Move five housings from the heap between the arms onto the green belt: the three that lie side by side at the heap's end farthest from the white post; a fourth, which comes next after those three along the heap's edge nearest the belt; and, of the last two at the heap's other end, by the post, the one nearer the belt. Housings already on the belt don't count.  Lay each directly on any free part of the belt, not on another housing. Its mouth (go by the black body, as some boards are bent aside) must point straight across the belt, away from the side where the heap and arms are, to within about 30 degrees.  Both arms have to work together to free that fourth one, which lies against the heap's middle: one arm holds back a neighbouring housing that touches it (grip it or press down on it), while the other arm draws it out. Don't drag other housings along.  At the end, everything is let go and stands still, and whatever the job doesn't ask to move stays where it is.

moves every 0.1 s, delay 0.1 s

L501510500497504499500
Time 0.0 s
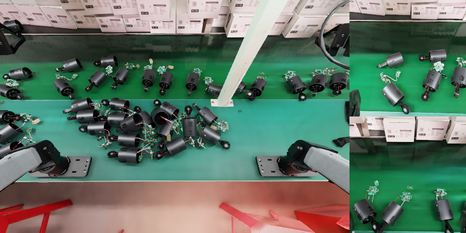C562 R609563345499555584600498503098 L386561342496554584600501504098

L501519500494508498500
L504528499491518498495
L506532500490526498495
L509533501491536499490
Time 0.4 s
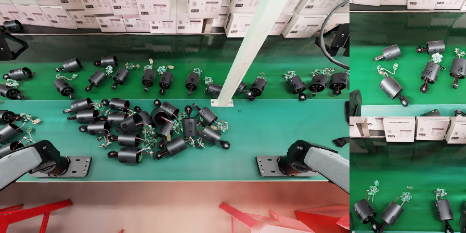C562 R609563345499555584600498503098 L384568341505562578600497495094

L512530502493543499493
L513527503495547500491
L511522505499549501494
L509524505499549503491
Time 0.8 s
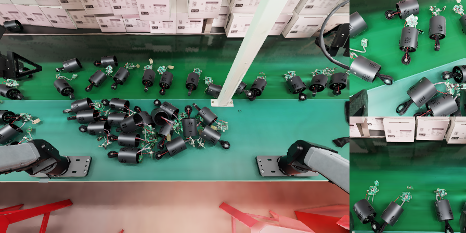C562 R609563345499555584600498503098 L388585338540576552589481459082

L506528505499550505494
L503534504499549504491
L502539502498548503494
L503547499498544502493
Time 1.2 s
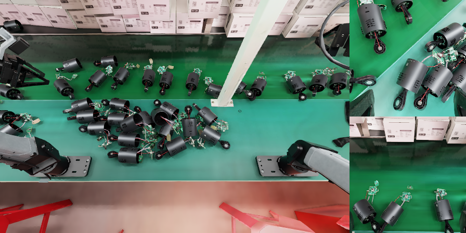C562 R609563345499555584600498503098 L390598337559578518561471427071

L504553497497539501495
L505548495499528501500
L505543495501519500500
L505530495501510499500
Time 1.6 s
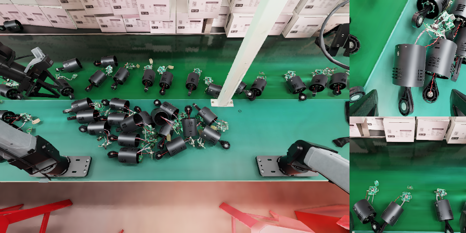C562 R609563345499555584600498503098 L391614336561579496536468413066

L506521497500505498500
L506512500
L505507501
L503501503501501498500
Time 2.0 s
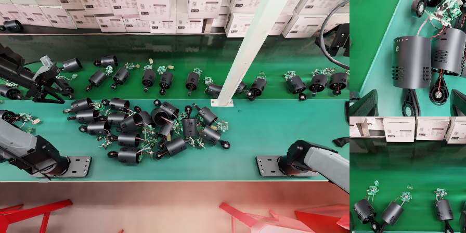C562 R609563345499555584600498503098 L391618335561579494533467412066

L501498505503500498500
L501498505503500498500
L501498505503500498500
L502498505503500498500
L502498505503500498500
L501498504503500498500
L501498504503500498500
L502498504
L502498504
L502498504
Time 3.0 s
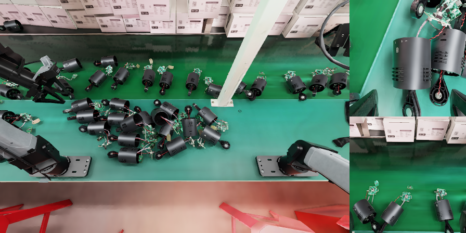C562 R609563345499555584600498503098 L392618335561579494533468411066

L502498504
L502498504
L501498504
L501499504
L500499503
L500499503
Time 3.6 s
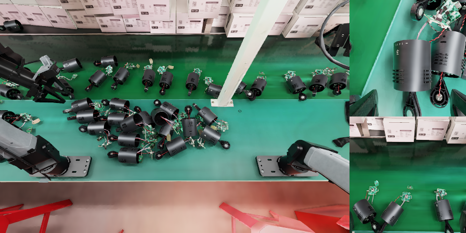C562 R609563345499555584600498503098 L392618335562578495532469411066

L500500502
L500500502
L500500502
L500500502
L500500502
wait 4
L501507499499499500500
L503514496498498499500
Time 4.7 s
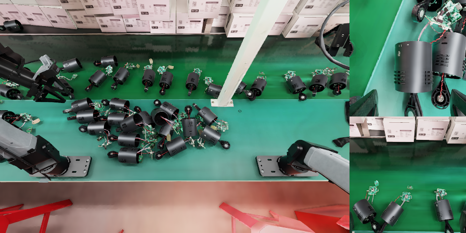C562 R609563345499555584600498503098 L392618336562578496532470410066

L508523492497498498500
L513530488495498497500
L513529488495498497500
L513527488494498497500
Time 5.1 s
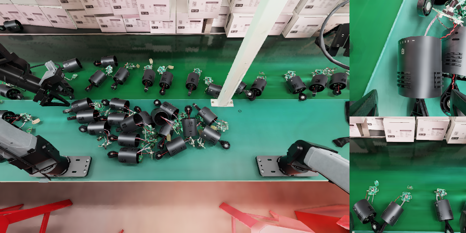C562 R609563345499555584600498503098 L393626335562578498533472410066

L512523489494499497500
L511522489495499498500
L510518490495499498500
L509515490495499498500
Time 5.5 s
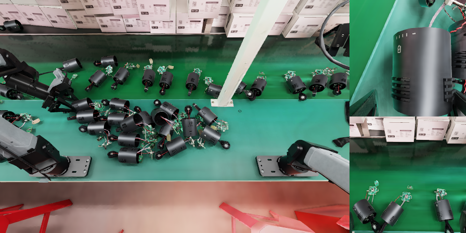C562 R609563345499555584600498503098 L395632333563578498533471410066

L508510492495499498500
L507507493495499499500
L502503495496499500500
L498501497497499502500
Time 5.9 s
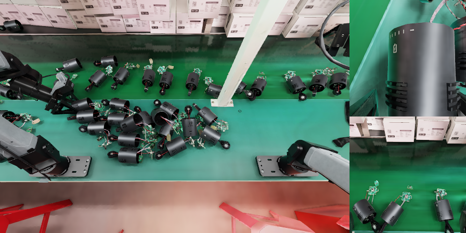C562 R609563345499555584600498503098 L396634332563578498533470410066

L497501497498499502495
L497501498498499502495
L498501498498499502490
L498501498498499502490
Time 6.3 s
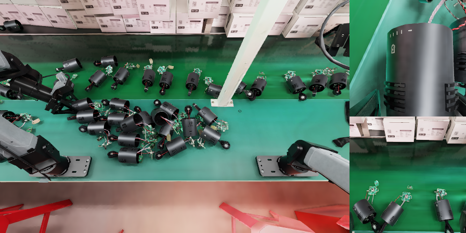C562 R609563345499555584600498503098 L396634332563577497533469411059

L498502498498499502490
L497502499499499502490
L497502499499499502490
L497502500499500502495
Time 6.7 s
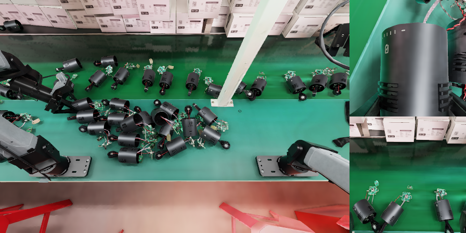C562 R609563345499555584600498503098 L397634332564577496533469411053

L498502499499500502495
L498496503500500502495
L498489506500500503505
L498483508501499503500
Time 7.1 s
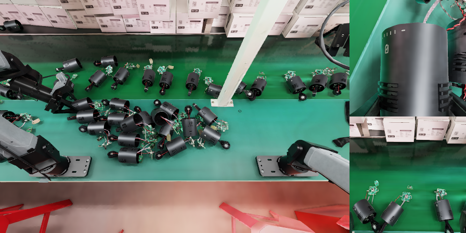C562 R609563345499555584600498503098 L396633332563577497533469411053

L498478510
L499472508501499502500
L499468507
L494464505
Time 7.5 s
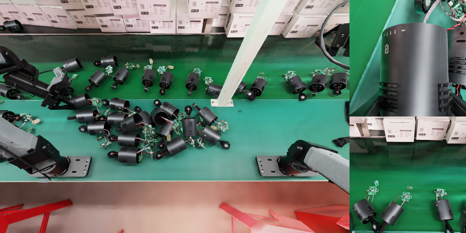C562 R609563345499555584600498503098 L396627334563578497533470411050

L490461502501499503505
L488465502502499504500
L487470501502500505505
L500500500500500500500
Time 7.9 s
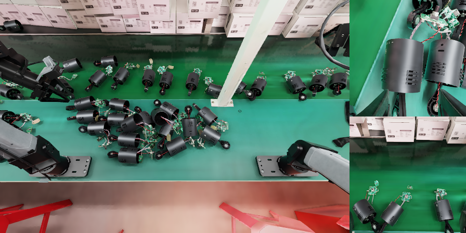C562 R609563345499555584600498503098 L395616335563578497533469411044

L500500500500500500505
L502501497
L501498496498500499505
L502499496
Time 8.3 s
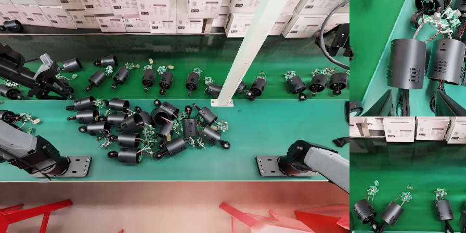C562 R609563345499555584600498503098 L394616335562578498534472410038

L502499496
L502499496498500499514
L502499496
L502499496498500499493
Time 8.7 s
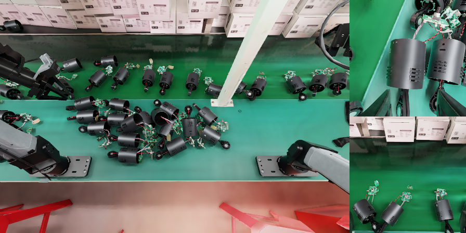C562 R609563345499555584600498503098 L394616335562578498533471410049

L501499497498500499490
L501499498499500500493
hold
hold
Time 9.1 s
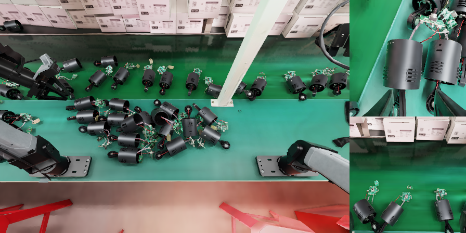C562 R609563345499555584600498503098 L395616335563578497533470411037

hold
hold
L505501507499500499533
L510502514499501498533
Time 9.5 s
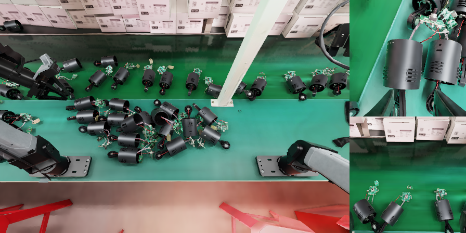C562 R609563345499555584600498503098 L395616335563578497533470411053

L519507523496503498516
L526511530493505498500
L526523518493504498500
L523534504493501499500
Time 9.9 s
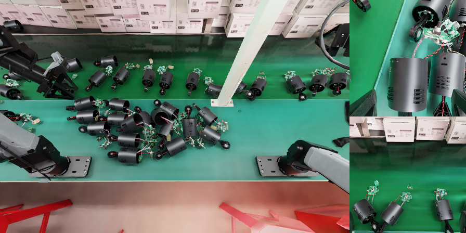C562 R609563345499555584600498503098 L402620341564576489526465410069

L516535493494499499500
L514533487493498499500
L511528489495498499500
L510525491496499499500
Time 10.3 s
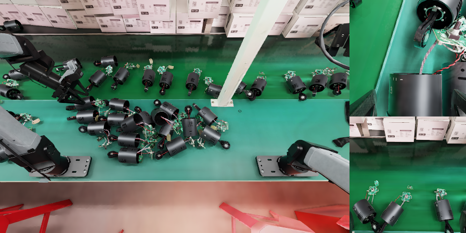C562 R609563345499555584600498503098 L406629339564576487526463411069

L509521492496499499500
L508518492496499499500
L506512495497499499500
L505509496497499499500
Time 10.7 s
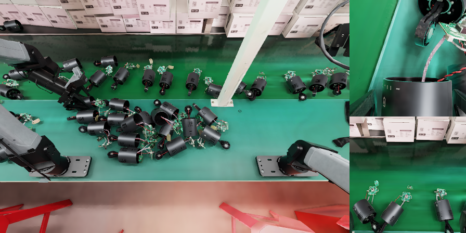C562 R609563345499555584600498503098 L408634337564575486526462411069

L500505499498499501500
L497503501499500502500
L497503502500500502495
L497503503500500502495
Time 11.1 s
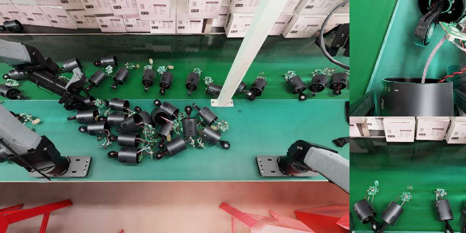C562 R609563345499555584600498503098 L408634337564575486526462411067

L497503503500500502490
L497503503500500502490
L497503503500500502490
L497503503500500502490
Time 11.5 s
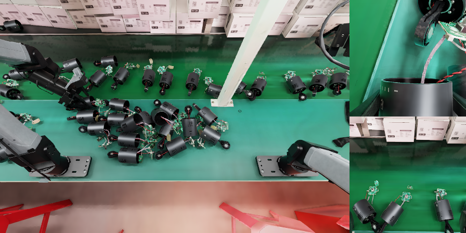C562 R609563345499555584600498503098 L408634337565575486526462411055

L497503503500500502490
L497503503500500502495
L497503503500500502495
L498495505501500502495
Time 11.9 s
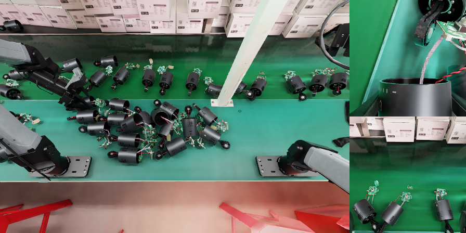C562 R609563345499555584600498503098 L408634337565575486526462411055

L499487507502500502505
L500481508
L504476506
L505470505
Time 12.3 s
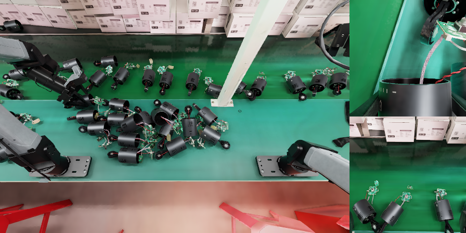C562 R609563345499555584600498503098 L406632339562577486527462411055

L505464504
L500457504503499499500
L494454504504499500500
L493457504505499500500
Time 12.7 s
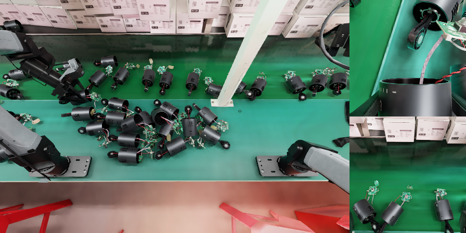C562 R609563345499555584600498503098 L406623340561578484527461412055

L495461503505500500500
L496469502505499499500
L498474502505499498500
L499480501504499498500
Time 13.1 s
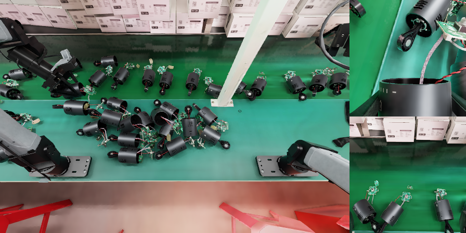C562 R609563345499555584600498503098 L404616340559579484527462411055

L500483500504499498500
L504487500503498496500
L507490499502498495500
L507490499502498495500
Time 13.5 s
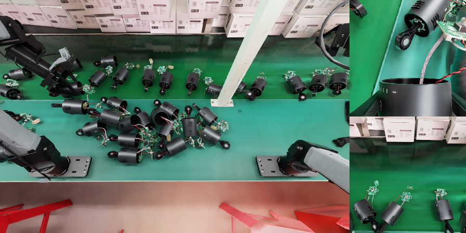C562 R609563345499555584600498503098 L404615341559579484527462411055

L507490499502498495500
L507490499502498495500
L507490499502498495500
L506490498502498495500
L505492498501499496500
L503494497
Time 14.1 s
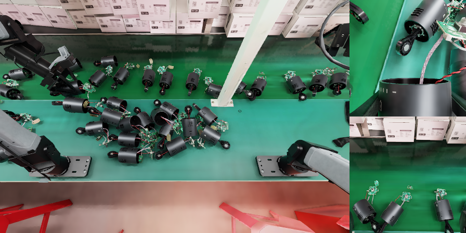C562 R609563345499555584600498503098 L405614341562577486527463411055

L502497497
L501498497
L501498497
L501498497
L501498497
L500498497
L500498497
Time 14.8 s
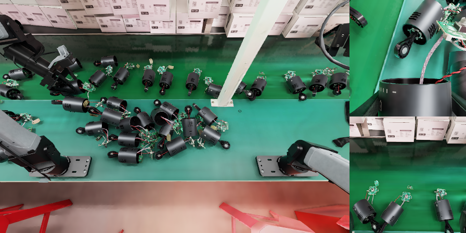C562 R609563345499555584600498503098 L405613341563577486526462411055

L500499498
L500499498
L500499498
L500499498
L500499498
L500499498
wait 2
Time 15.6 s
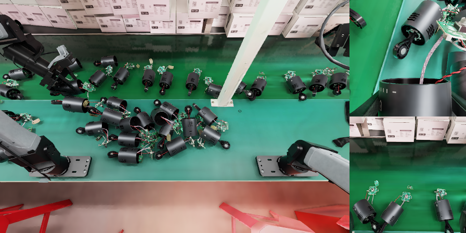C562 R609563345499555584600498503098 L406613341563576486526462411055

hold
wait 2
L503503500
L507507499498500498500
L508508500
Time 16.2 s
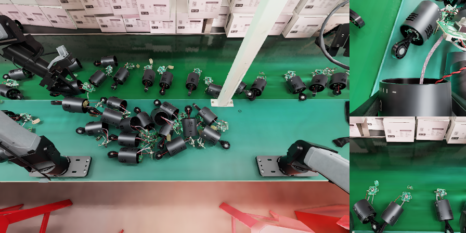C562 R609563345499555584600498503098 L406613340564576485526461412055

L508510503
L506511505
L505513504
L505515503
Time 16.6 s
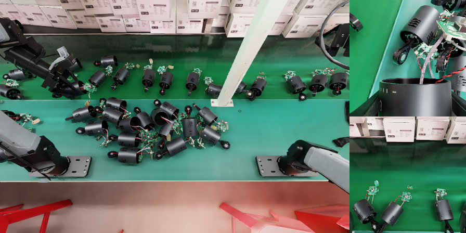C562 R609563345499555584600498503098 L407614340566574487527461412055

L505516503
L505516503
L504517503498501502500
L504518502497501502500
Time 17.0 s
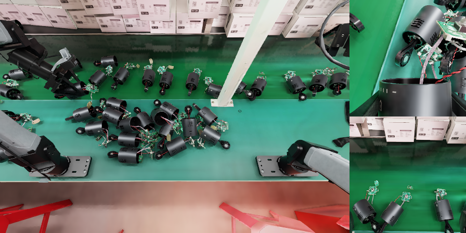C562 R609563345499555584600498503098 L408616341566574488527462411055

L504518502497501502500
L504517502497502501500
L503516501497502501500
L503515501497502501500
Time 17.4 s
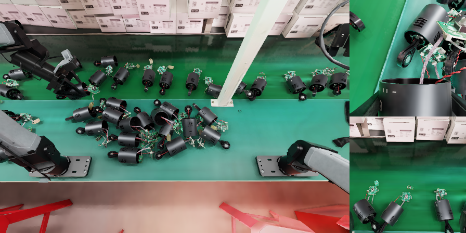C562 R609563345499555584600498503098 L408617341566574488527462412055

L503514502497502501500
L499512503498502503500
L496510504500502504500
L496509504500502504500
L497509504500502504500
L497509504500502504500
L497509504500502504500
L497509504500502504500
L497509504500502504500
L497509504500502504500
L498508503499502503500
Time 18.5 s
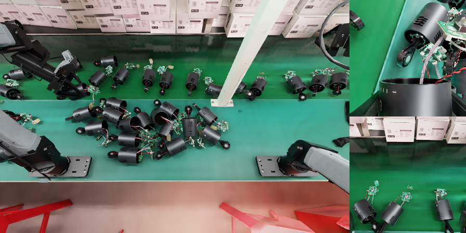C562 R609563345499555584600498503098 L408618341565575488527463411055

L499507502498501502500
L500505502
L500503503
L500502503
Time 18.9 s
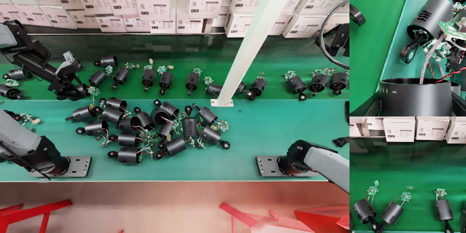C562 R609563345499555584600498503098 L407619341564576487527462411055

L500502503
L500502503
L500502503
L500502503
L500502503
L500500503
L500500503
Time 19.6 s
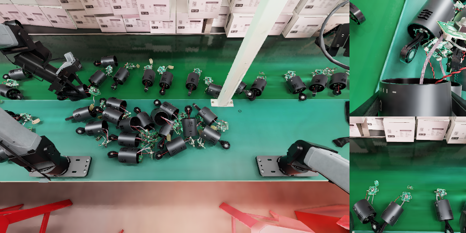C562 R609563345499555584600498503098 L407620341563576486527462412055

L500499503
L500500502
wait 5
L496494505
L492488508500500501500
L486473520500496499500
L481461529500492497500
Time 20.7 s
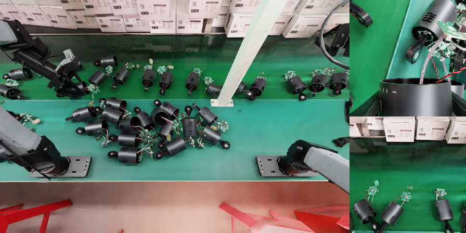C562 R609563345499555584600498503098 L406616344563577486527462412055

L464472545503482497500
L449486555505473497500
L440499555502466495500
L439503555501463494500
